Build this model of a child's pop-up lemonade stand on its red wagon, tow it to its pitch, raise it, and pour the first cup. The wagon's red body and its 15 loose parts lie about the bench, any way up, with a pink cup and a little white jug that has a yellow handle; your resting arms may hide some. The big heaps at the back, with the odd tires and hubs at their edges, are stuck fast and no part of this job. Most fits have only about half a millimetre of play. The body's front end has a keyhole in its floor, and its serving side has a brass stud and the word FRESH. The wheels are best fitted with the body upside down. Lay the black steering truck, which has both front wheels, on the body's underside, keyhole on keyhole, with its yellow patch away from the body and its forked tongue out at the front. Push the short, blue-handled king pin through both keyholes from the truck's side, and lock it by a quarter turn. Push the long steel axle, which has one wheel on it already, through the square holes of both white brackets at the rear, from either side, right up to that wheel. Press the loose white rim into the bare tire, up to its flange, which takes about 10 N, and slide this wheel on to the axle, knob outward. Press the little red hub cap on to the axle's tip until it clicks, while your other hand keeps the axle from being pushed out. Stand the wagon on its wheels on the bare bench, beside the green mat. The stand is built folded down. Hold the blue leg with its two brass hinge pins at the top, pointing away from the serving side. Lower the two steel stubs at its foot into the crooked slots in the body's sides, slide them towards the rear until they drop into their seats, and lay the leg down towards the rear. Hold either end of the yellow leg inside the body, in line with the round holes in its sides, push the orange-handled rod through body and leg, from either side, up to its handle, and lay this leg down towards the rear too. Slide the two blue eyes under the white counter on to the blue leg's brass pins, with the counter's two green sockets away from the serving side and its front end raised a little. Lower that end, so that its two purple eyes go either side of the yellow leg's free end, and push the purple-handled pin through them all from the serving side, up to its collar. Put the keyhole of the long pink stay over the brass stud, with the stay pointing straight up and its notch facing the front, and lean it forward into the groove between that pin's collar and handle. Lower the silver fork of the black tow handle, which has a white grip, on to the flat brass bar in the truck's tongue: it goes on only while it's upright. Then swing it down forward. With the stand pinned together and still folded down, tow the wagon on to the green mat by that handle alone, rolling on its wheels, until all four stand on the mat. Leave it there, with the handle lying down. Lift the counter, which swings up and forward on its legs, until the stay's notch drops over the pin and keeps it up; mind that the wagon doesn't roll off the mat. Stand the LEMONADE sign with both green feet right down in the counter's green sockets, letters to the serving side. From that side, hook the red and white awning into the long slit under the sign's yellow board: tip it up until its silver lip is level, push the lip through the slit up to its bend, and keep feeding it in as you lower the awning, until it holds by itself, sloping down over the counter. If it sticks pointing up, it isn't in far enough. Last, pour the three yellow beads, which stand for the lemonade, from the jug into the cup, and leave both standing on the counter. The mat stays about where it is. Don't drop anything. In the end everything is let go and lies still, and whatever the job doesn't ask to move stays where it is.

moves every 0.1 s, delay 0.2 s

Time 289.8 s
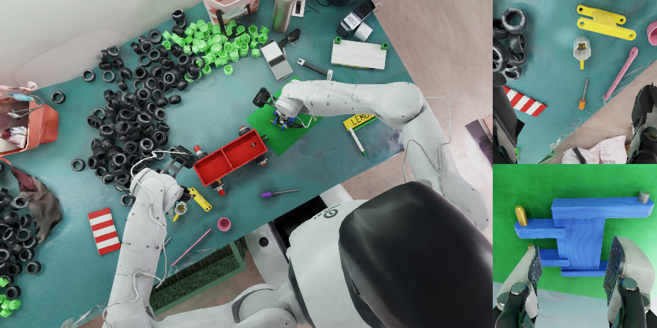C588 R536814310498600500553501584058e600707293 L444757241500600499585500447102e438670166

R502507500
R502505500500499500460
R501502500500499500460
R501501501500500500460
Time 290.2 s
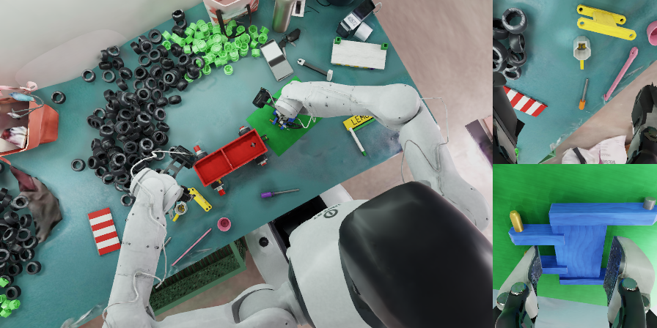C588 R536817310497600500553501585045e599708293 L444757241500600499585500447102e438670166

R501501501500500500461
R501501500500500499461
R501501500500500499461
Re503504499
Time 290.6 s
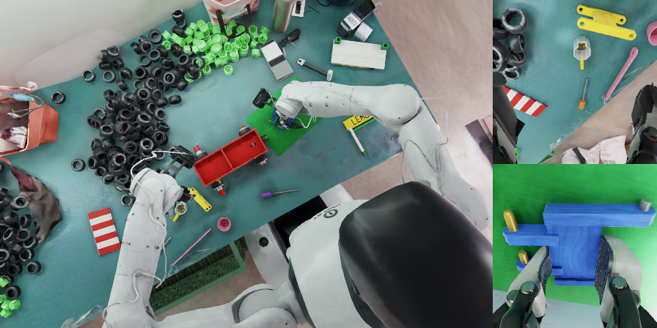C588 R536817310497600500553501585040e599709293 L444757241500600499585500447102e438670166

Re503504499
hold
hold
hold
